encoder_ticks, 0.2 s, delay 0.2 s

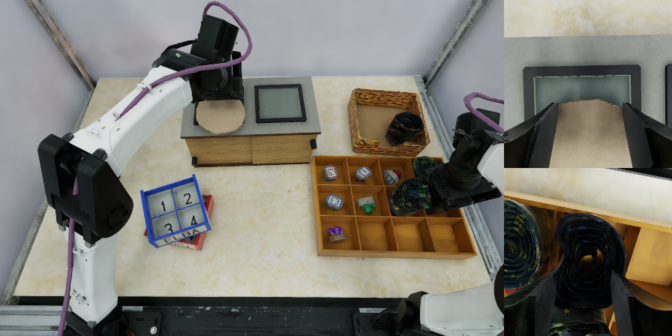R joints -18 89 60 -44 24 59, 281 -445 76, 10 -47 -88, -99 -17 -2, 49. L joints -27 124 119 -40 -21 -21, 520 86 184, 74 0 -67, 2 -100 2, 64. Camera -5 -5 709, 50 2 -87, 0 -100 -2
1838,3064,2729,1542,2325,2715,49,1738,3461,3403,1588,1814,1806,64

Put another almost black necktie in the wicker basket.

1831,3050,2813,1414,2329,2710,5,1730,3429,3334,1608,1793,1802,64
